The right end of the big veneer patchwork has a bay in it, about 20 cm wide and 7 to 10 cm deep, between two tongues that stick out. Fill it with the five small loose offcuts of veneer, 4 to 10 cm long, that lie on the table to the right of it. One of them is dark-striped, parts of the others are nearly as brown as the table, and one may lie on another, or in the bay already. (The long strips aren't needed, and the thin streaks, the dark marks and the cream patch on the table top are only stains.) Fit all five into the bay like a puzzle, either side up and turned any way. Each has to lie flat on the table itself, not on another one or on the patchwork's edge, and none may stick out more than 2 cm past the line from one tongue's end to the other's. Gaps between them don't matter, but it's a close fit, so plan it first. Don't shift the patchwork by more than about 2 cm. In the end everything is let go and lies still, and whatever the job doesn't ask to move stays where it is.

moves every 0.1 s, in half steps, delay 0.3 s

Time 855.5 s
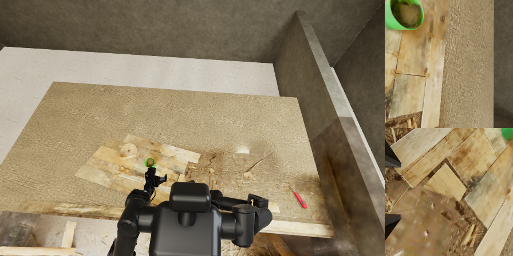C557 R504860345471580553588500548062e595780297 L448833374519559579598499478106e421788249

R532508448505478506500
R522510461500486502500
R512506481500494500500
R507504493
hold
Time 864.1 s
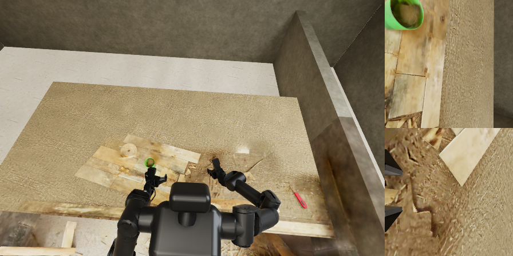C557 R543861391472574561591501540042e602774299 L448833374519559579598499478106e421788249

hold
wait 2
R500510504
R499520506
R498526504
R498526500
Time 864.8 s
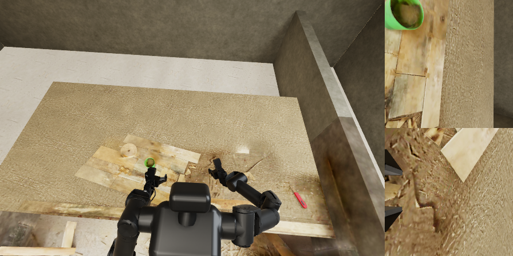C557 R544862391473574561592500540042e602774299 L448833374519559579598499478106e421788249

R500520498
R500516498
R500508498500500498492
R498504496498500498492
R498502496498500500484
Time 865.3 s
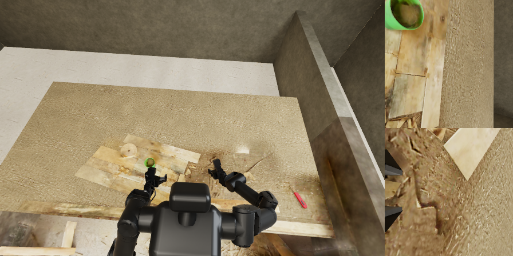C557 R544867392473574562592500540042e599776300 L448833374519559579598499478106e421788249

R496500498500500500484
R498500498500498500484
R498500498500498500484
R500492498500500500492
R500484498500500500492
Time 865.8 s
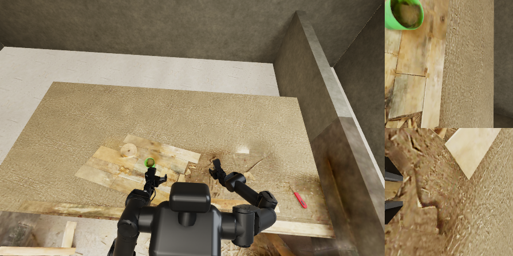C557 R544867392473574561592500540027e599776300 L448833374519559579598499478106e421788249

R500474502500500500492
R503470506
R503476508
R503488506
R502496504
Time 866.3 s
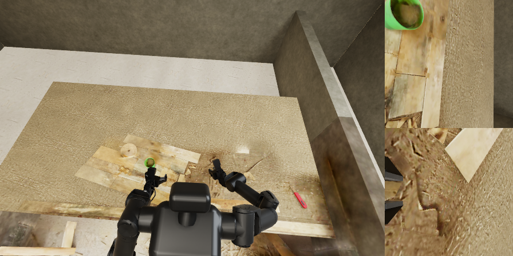C557 R543864391473575561592500540027e600775300 L448833374519559579598499478106e421788249

R503496506
R503496506
R502496504
hold
hold
hold
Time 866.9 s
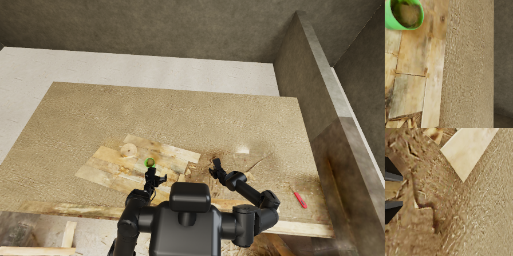C557 R544863391473575561592500540027e601775300 L448833374519559579598499478106e421788249

hold
R484488502
R468478502
R432482500
R405492498
R385500495
R381506493500496502490
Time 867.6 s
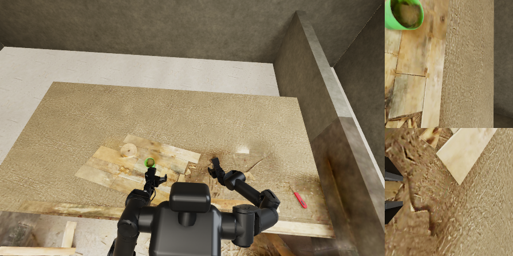C557 R538860392475575562592499539027e598776301 L448833374519559579598499478106e421788249

R395514494
R411518494e432534508
R439522495e446526502
R457524493
R483524496
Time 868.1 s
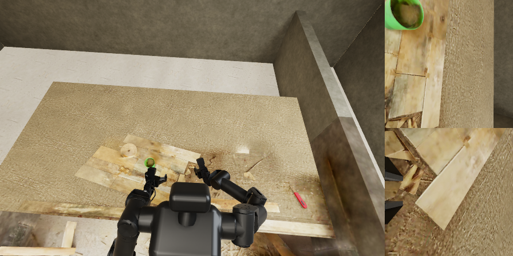C557 R512861392473574562591499541027e586782305 L448833374519559579598499478106e421788249

R491522495
R499520494
R497514492
R497510492
R497506494
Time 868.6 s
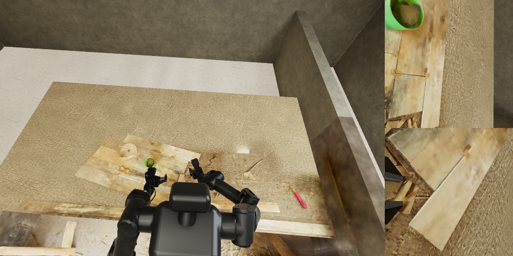C557 R507865392473574562591500541027e579786306 L448833374519559579598499478106e421788249

R497506494
R497506494
R497504494
R498502496
hold
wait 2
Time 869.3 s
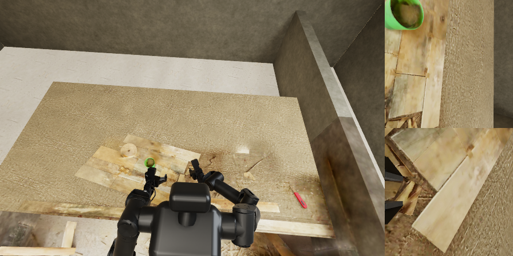C557 R507866391473574561591500541027e578786306 L448833374519559579598499478106e421788249

hold
R500500498498498500514
R500500498498498500507
hold
R502496504
R502484502
R500476502
R518470502
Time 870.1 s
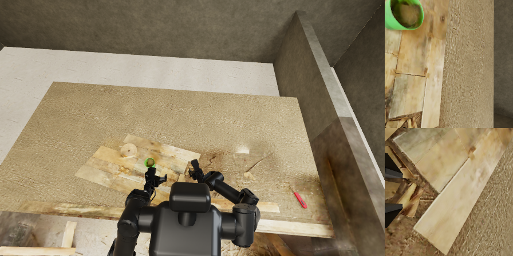C557 R506866390472575560591500541035e579786306 L448833374519559579598499478106e421788249

R538470500500502498500
R576482496496506496505
R595490489494506499505
R621500487492506497509
R627502484491506495507
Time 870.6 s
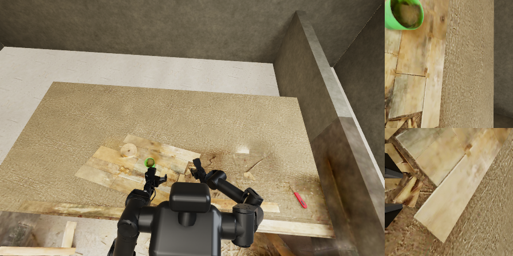C557 R513860390473576560591500540035e586783304 L448833374519559579598499478106e421788249

R631502485491508495509e558474459
R629504484492508497506e552474460
R631504483492508497509
R633504485489508495507
R631502485490508497510
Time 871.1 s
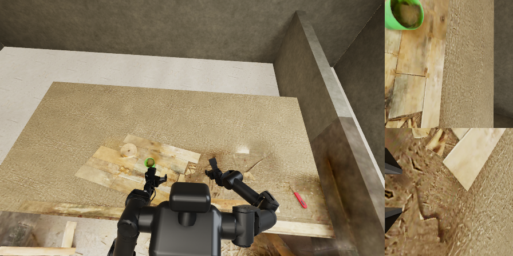C557 R545861386479581555594500535048e602775297 L448833374519559579598499478106e421788249

R633504485492508497507
R635506485491508495509
R633506485491508495506e524474479
R633504485491508495509e520478482
R635506483490510497507
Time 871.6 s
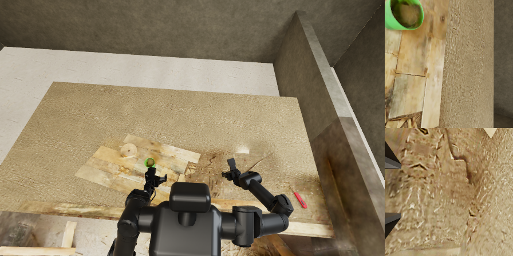C557 R577862382484585549595501530061e612766291 L448833374519559579598499478106e421788249

R619510485492508497508
R606510490494508497505
R570506496496504498500
R550506496496504498500
R522502500
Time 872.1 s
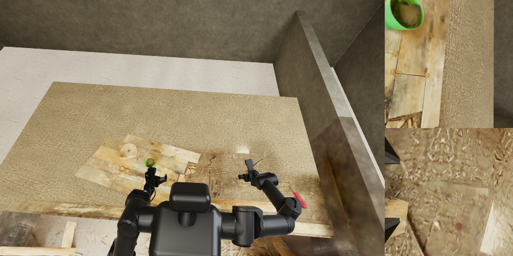C557 R607864378488589544597501524072e616761289 L448833374519559579598499478106e421788249

R508502499
hold
hold
R496510515
R493518529
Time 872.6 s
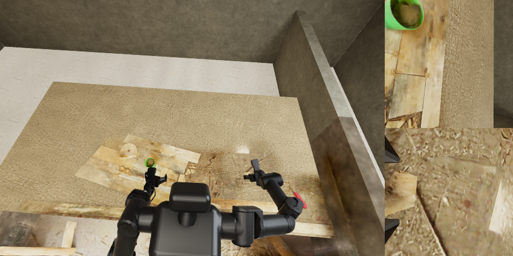C557 R613864378490590542597500522073e616761291 L448833374519559579598499478106e421788249

R490522533
R493522529
R496516517
R499510508
R502504504502500498492
R498502502502500500492
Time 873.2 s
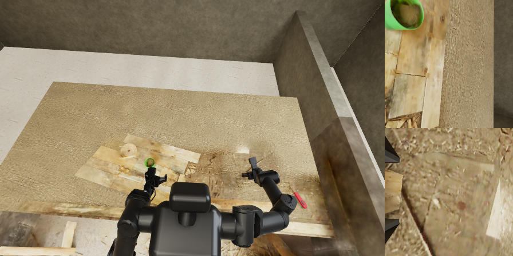C557 R611869384490590542597501522073e612765295 L448833374519559579598499478106e421788249

R498500500500500500484
R498502498498500500487
R498502496498500500484
R497502494498500500484
R498494496498500500492
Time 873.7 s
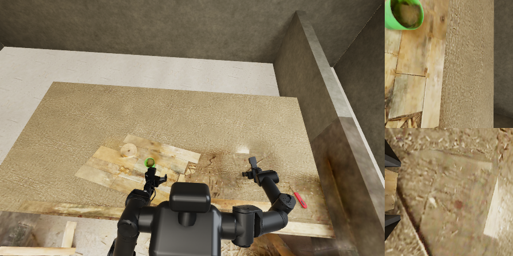C557 R612869385491590543598500522059e611765296 L448833374519559579598499478106e421788249

R498488496500500500492
R502476500500500500492
R502470500
R504478504
R502490504
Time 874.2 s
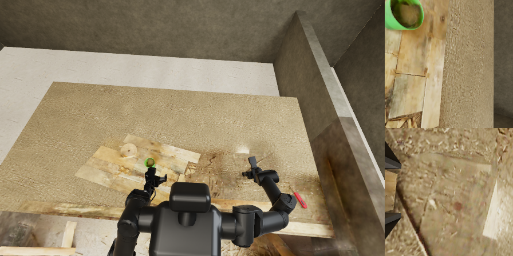C557 R611868384490590542597500522058e612764296 L448833374519559579598499478106e421788249

R502496502
R502496502
R502498502
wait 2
R484486500502494500490
R466476498502488500490
R429484492500474500490
R402496489498464500490
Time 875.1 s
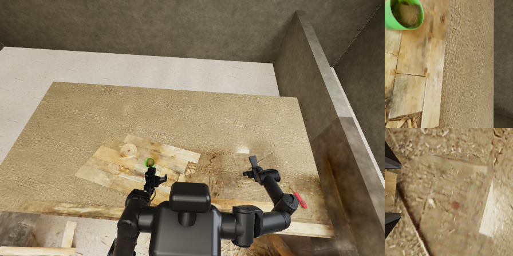C557 R610864385490590543597500524058e614762295 L448833374519559579598499478106e421788249

R380500485498458502490
R374498488500454502490
R369500484500452500490
R369500484500454500490
R367500485500454502490e474524521
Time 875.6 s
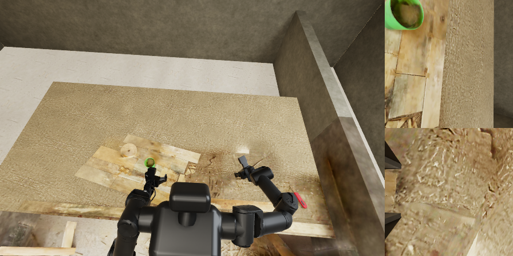C557 R587861382477590537585500552058e613762295 L448833374519559579598499478106e421788249

R370500486500454502490e469528526
R369500484498454502490
R371500482498454500490
R372498486500454500490
R371498484500452502490
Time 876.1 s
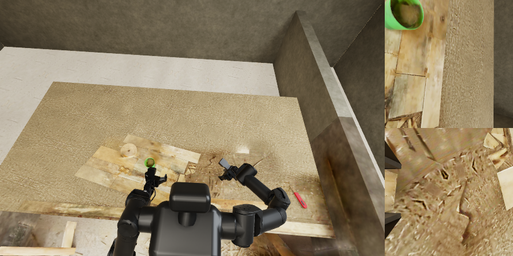C557 R555862378464590525557500582058e607766302 L448833374519559579598499478106e421788249

R373498484500452502490
R378500485502454500490
R378504485502454500490e431522546
R377510483500454500490e420522545
R394516486500460500490
